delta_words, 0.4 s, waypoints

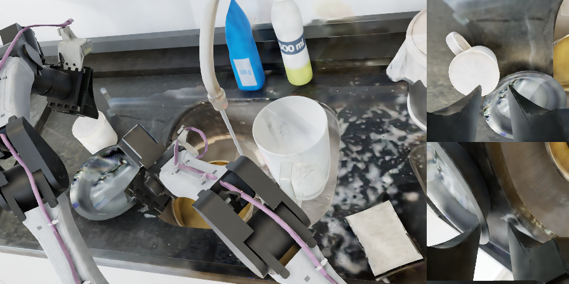R -413 822 522, -55 76 35, 63 65 -42, 35. L -505 714 708, 19 88 44, 92 -1 -39, 34. Camera 847, -23 77 60, 96 29 0

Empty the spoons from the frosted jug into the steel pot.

R right 12 up 37 near 8 tipaway 0 open 10 L right 34 down 5 near 14 tipaway 2 cw 7 tipright 4 close 1
